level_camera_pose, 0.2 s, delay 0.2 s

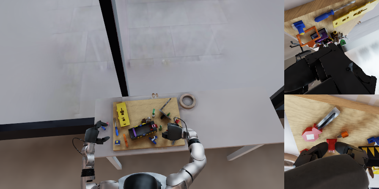R 139 1126 375, -14 87 48, -96 1 -29, 13, tips -11 67 124, -10 88 122, -47 34 57. L -220 1018 343, 87 38 30, -13 -42 90, 55, tips 30 45 121, 32 109 127, 51 33 44. Camera 1173, -2 87 49, 100 2 0
R535781344486587548404501471013t500500500i500500500m500500500 L445754336587538530487458590055t500500500i500500500m500500500

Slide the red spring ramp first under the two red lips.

R533770343489587548403501476000 L445754336587538530488458590060i500499500
